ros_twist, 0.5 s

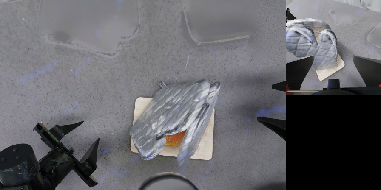R 252 -240 237, 47 65 -60, 64 -72 -27, 83. L 294 131 129, 49 -56 -67, -86 -45 -25, 51. Camera 240 16 723, 18 -5 -98, -25 -97 0

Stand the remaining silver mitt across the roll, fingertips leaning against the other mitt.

finished: true
